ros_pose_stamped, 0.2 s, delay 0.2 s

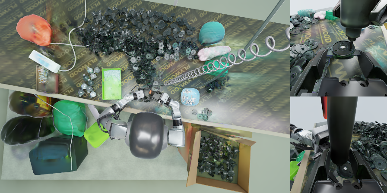R 217 -8 142, 37 93 -6, 92 -37 -11, 35. L 223 -5 77, 33 -91 -23, -94 -34 -1, 60. Camera 144 27 851, 6 1 -100, 11 -99 0
right_pose: {position: {x: 0.2168, y: -0.0084, z: 0.1425}, orientation: {x: -0.623, y: -0.373, z: -0.546, w: 0.417}}
right_gripper: {position: 0.0346}
left_pose: {position: {x: 0.2234, y: -0.0047, z: 0.0774}, orientation: {x: 0.642, y: -0.453, z: 0.508, w: 0.353}}
left_gripper: {position: 0.0600}

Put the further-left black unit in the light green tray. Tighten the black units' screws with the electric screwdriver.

right_pose: {position: {x: 0.2164, y: -0.0063, z: 0.1464}, orientation: {x: -0.616, y: -0.376, z: -0.552, w: 0.418}}
right_gripper: {position: 0.0000}
left_pose: {position: {x: 0.2225, y: -0.0027, z: 0.0753}, orientation: {x: 0.642, y: -0.453, z: 0.508, w: 0.353}}
left_gripper: {position: 0.0193}
